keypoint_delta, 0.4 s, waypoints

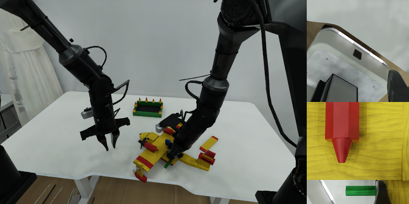R 73 453 395, -31 93 22, 60 1 80, 44. L -142 391 371, 0 100 -1, 87 0 49, 18. Camera 511, 0 52 85, 100 0 0

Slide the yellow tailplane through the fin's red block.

R494481521518499530461498462 L500500500504500502496500498
